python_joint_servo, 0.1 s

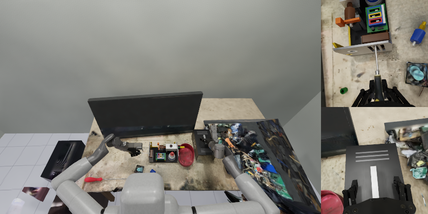R joints 89 86 -97 -104 103 31 -22, 529 -426 155, 77 -1 -64, -1 -100 0, 72. L joints -76 57 78 -102 -30 32 -59, 435 112 109, 13 -55 -83, -98 3 -17, 15. Camera -82 -40 1149, 70 -2 -72, -2 -100 1
right.servo_j([1.550, 1.498, -1.694, -1.823, 1.790, 0.537, -0.390])
right.gripper.move(0.072)
left.servo_j([-1.323, 0.997, 1.357, -1.783, -0.523, 0.554, -1.029])
left.gripper.move(0.015)

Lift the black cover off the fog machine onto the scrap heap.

right.servo_j([1.558, 1.500, -1.686, -1.824, 1.795, 0.553, -0.390])
left.servo_j([-1.325, 0.997, 1.361, -1.783, -0.524, 0.552, -1.026])
left.gripper.move(0.000)
